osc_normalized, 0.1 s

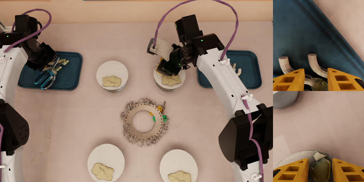R 530 -87 79, 22 48 -85, 93 -38 3, 26. L 575 350 32, 30 6 -95, 68 -72 17, 24. Camera 149 -6 773, 37 1 -93, 0 -100 -1

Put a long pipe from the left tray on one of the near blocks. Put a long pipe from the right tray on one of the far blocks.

[0.003, 0.001, 0.007, 0.002, -0.004, 0.000, 0.14, 0.005, 0.001, -0.004, 0.000, 0.000, 0.000, 0.49]
